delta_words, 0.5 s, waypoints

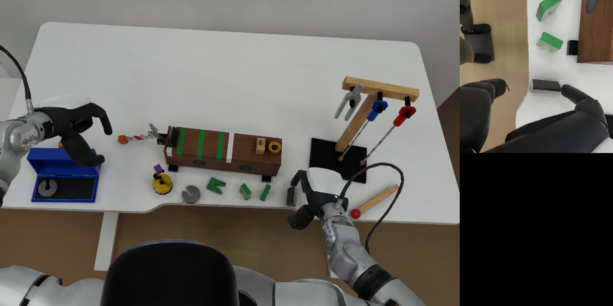R 198 818 297, -29 95 14, 4 -13 99, 68, tips -8 66 198, -14 154 200, -17 98 120, -37 101 116, -58 102 120. L -233 699 371, 34 94 -5, 10 1 99, 54, tips -6 69 202, -4 138 207, 5 92 125, 26 97 121, 46 100 126. Camera 868, 5 89 45, 100 -5 0

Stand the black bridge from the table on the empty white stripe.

R up 15 away 10 tipnear 5 cw 3 tipright 8 close 4t500500500i500500500 L right 0 open 7t500501500i500500500
